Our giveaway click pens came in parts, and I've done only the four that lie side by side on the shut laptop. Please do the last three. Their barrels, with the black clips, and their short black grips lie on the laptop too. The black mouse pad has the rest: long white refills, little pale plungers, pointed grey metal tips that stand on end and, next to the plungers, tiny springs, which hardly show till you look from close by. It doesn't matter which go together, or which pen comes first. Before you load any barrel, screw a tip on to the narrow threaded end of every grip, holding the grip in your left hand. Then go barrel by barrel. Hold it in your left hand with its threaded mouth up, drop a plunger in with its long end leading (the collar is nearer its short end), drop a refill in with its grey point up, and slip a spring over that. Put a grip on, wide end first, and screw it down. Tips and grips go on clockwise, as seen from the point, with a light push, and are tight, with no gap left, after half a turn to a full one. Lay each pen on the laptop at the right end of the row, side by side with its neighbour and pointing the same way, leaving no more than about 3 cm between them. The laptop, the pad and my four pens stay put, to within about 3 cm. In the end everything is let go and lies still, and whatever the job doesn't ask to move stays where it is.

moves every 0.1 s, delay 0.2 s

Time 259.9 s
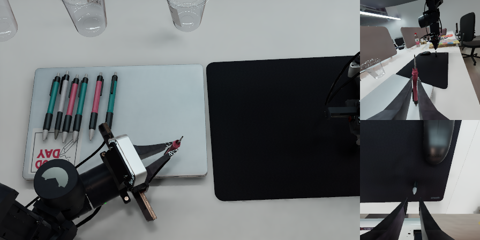C564 R574693336500600499600500503024 L497683330587503549548518414010

R499517503
R499524503
R499526502
R499525502
R499517502
R500511502
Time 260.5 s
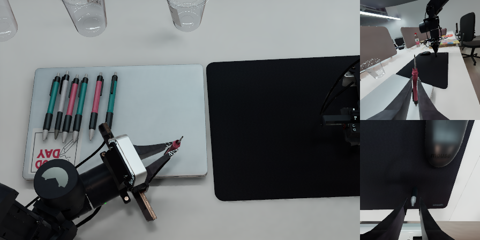C564 R574702336500600498600500503024 L497683330587503549548518414010

R500505502
R499503501
hold
hold
R500501500500500500476
